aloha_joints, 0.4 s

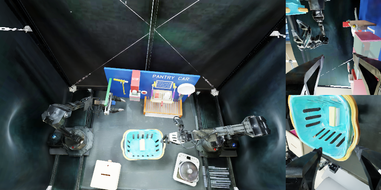R joints 6 -25 42 -8 35 99, -27 -122 191, 2 61 -79, 6 -79 -61, 59. L joints 67 1 52 -101 73 -37, 204 155 206, -9 -99 -9, 100 -9 0, 53. Camera -231 66 1244, 45 -4 -89, 1 -100 5
[1.171, 0.015, 0.904, -1.761, 1.277, -0.652, 0.86, 0.105, -0.438, 0.736, -0.146, 0.610, 1.730, 0.97]

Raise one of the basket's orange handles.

[1.171, 0.015, 0.904, -1.761, 1.277, -0.652, 0.87, 0.066, -0.482, 0.887, -0.045, 0.434, 1.637, 0.98]
